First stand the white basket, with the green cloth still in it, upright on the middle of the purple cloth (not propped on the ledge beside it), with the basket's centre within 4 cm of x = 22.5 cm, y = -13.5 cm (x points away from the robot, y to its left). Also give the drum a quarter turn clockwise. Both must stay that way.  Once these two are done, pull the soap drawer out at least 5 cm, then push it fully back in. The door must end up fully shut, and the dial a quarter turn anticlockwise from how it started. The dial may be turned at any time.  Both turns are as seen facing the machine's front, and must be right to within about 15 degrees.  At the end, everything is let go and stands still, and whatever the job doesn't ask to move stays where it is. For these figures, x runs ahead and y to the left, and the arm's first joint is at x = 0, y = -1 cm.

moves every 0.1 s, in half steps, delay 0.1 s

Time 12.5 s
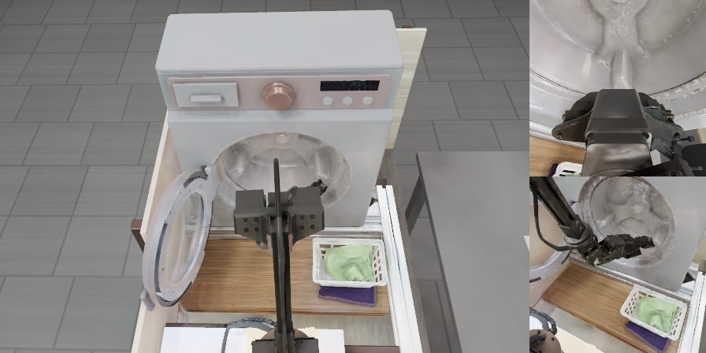C553 R523687389542533584437577501046

R506504537506500496500
R503504526504498497500
R505504521
R509504518
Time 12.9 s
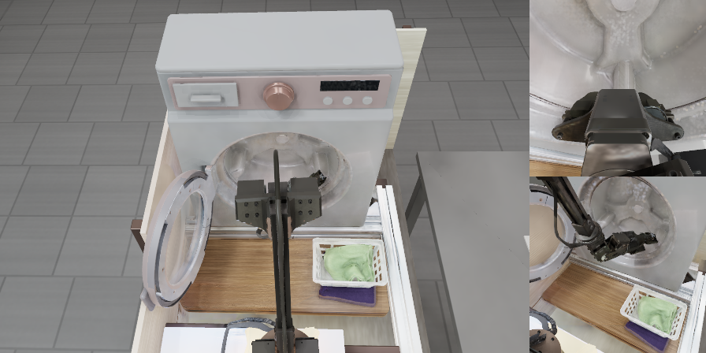C553 R523689395543530585438578503046

R510504516
R509504513
R509502513
R507504513
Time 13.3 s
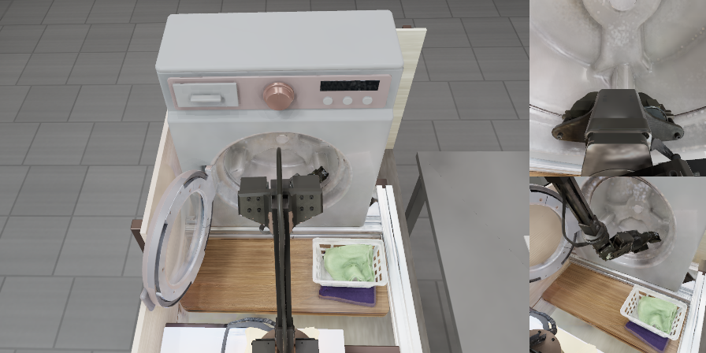C553 R524689398543529586439579504046

R508502515
R504500506501500498494
R503500504501500498494
R502500501500500500488
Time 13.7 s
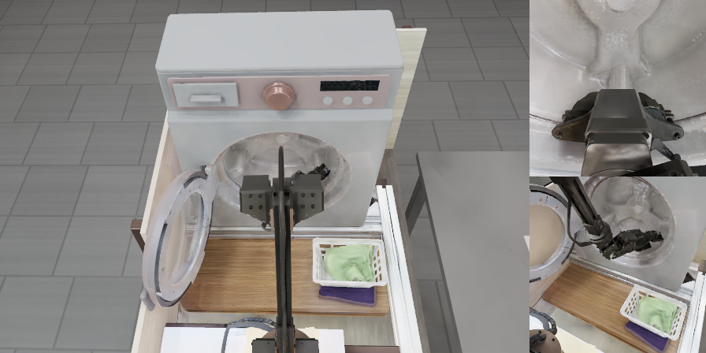C553 R525689400544527586439579506042

R500500500500500500488
R500500500500500500488
R500500500500500500488
R500500500500500500494
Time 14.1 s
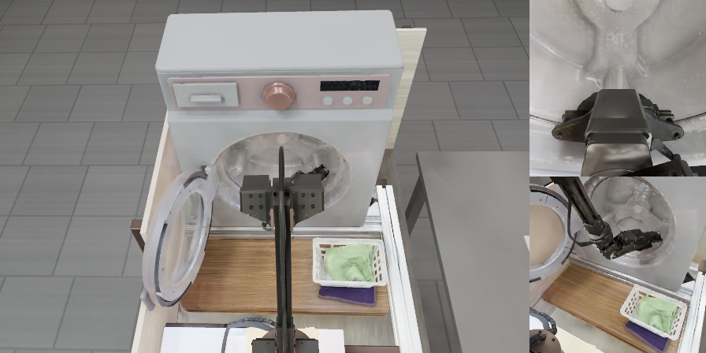C553 R525689400544527586439579506034

R500500500500500500494
R498502499500500500494
R500500500500500500504
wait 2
R491510500500500518500
R480522499501500534500
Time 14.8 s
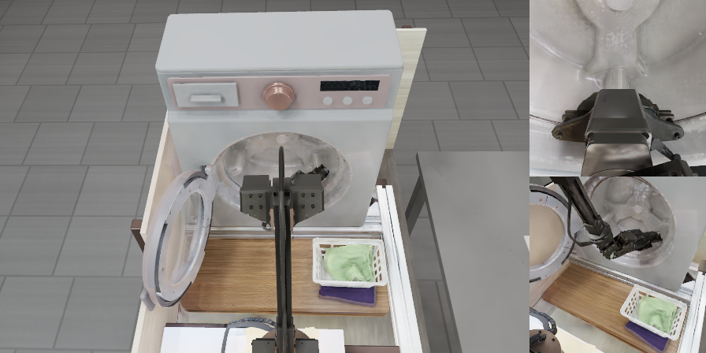C553 R525689400543528586438579506034

R473526500501500543500
R470524501499500542500
R466520501501500543500
R467520499501500543500
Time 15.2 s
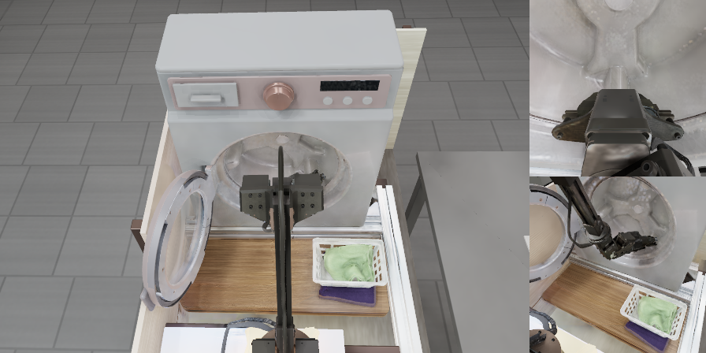C553 R522695400534538586420560506034

R467516499501500543500
R466514501501502543500
R464510500501502543500
R462508499500502545500
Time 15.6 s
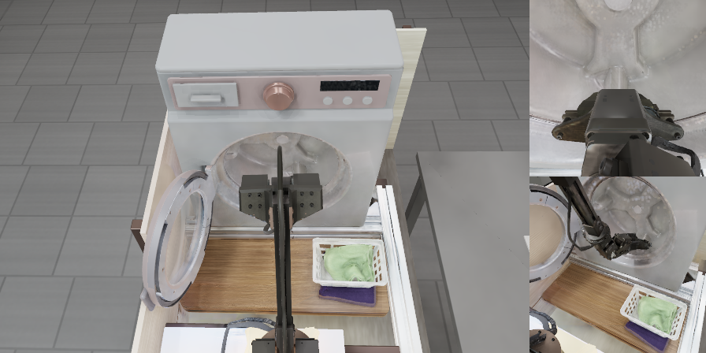C553 R516700400522546586406534506034

R462506501500502545500
R460502500501500543500
R460498500501500543500
R460496500499500542500
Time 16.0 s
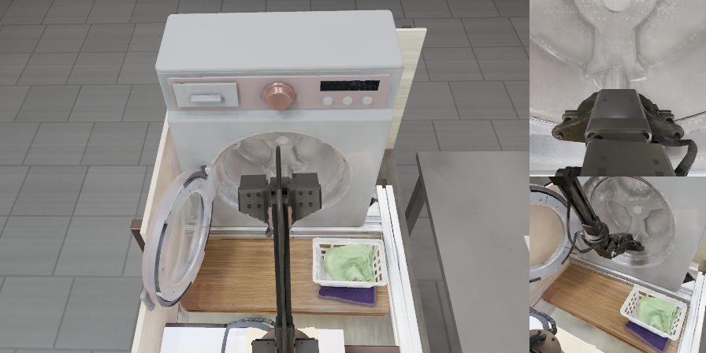C553 R509703400507550586400504506034

R460494500499500542500
R460492500499500542500
R460488500501500543500
R458486499501502543500
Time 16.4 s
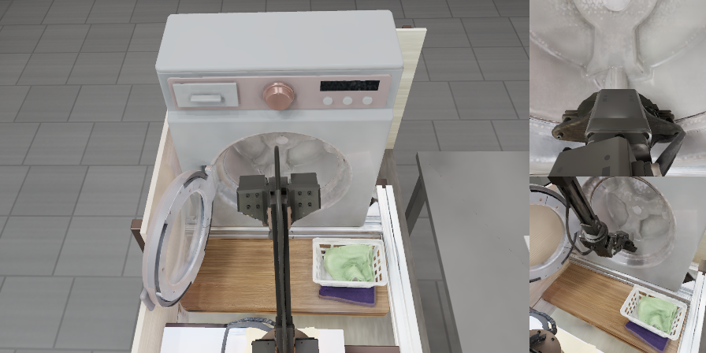C553 R501703400493551586403475506034

R473490500500502527500
R476490499499500524500
R472488497499500529500
R474486498500500527500
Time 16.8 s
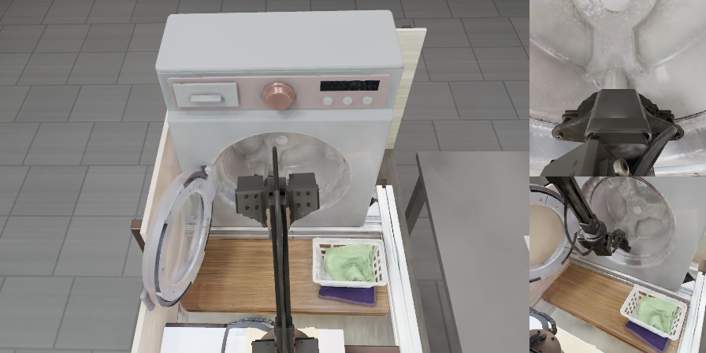C553 R496703400484549586410457508033

R482490500500500518500
R476486499500500527500
R468480497500500540500
R476486499500500527514
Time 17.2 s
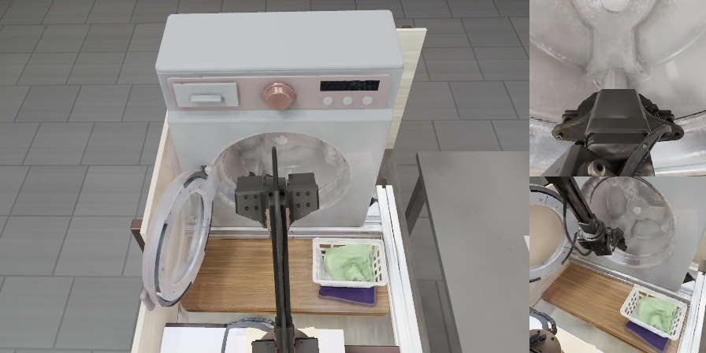C553 R492701400476545586419442508033

R487494498500500509511
R492496498501498503507
R492496498
R492496498
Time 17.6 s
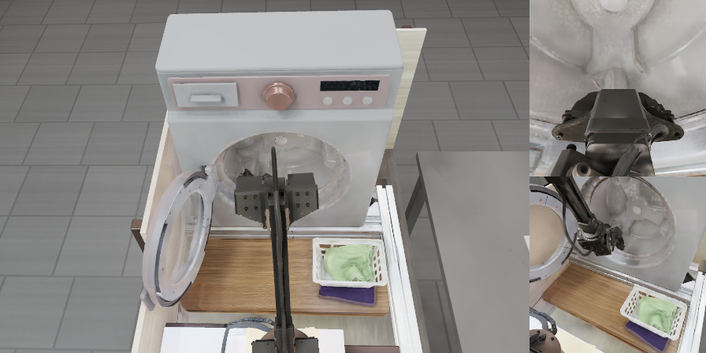C553 R491701400473543586423437508044

R492496498
R492496498
R494498499
hold
hold
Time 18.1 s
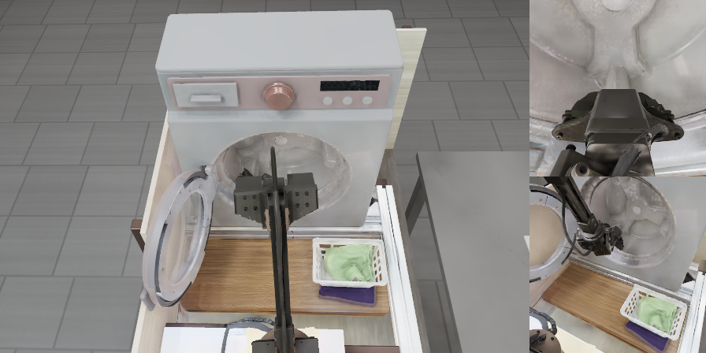C553 R490701400473543586424436508044

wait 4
R508486475499502502500
R519472449500502504500
R525468436500504504500
R523480458
R532464449504514515500
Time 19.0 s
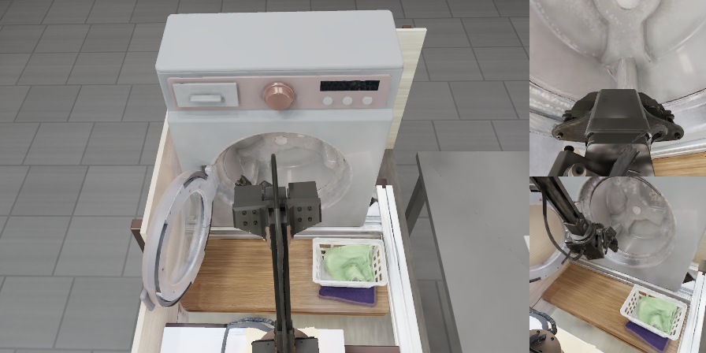C553 R490696391470542586425434506044

R538444427505522530500
R533426425513524527500
R522418442523526521500
R503410463530526517492
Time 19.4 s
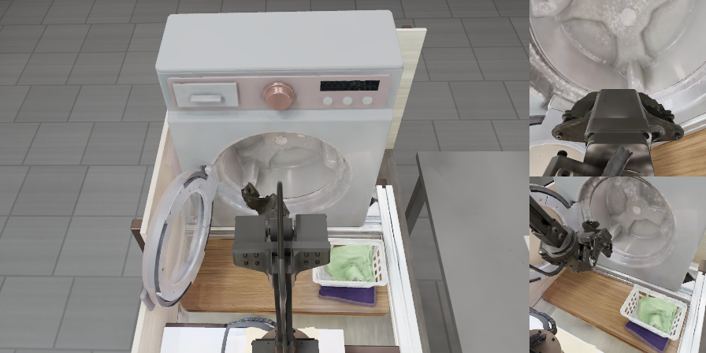C553 R494684378475531592438422509044

R480404477532520512492
R463402488530516512495
R458400495526516520500
R458406499518512527500
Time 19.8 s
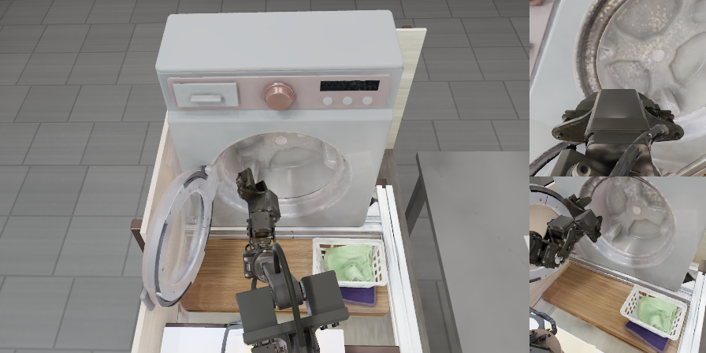C553 R491664375490507599450413501037

R459408502513510533500
R463416502505508534500
R463422502500504536500
R468426502497502538500
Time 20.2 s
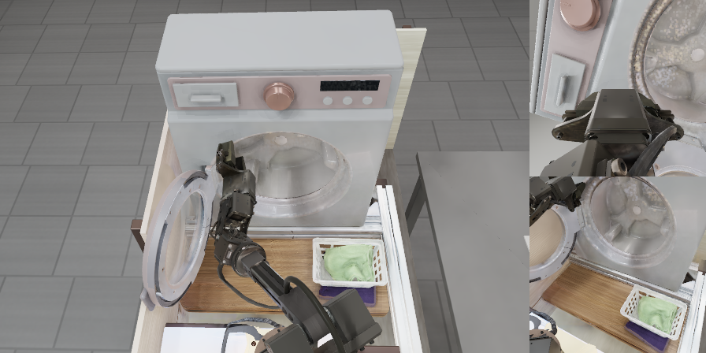C553 R483647375499499600472404499037

R470430501495502538500
R471430523493500532500
R467430544493498528500
R482458540496500513500
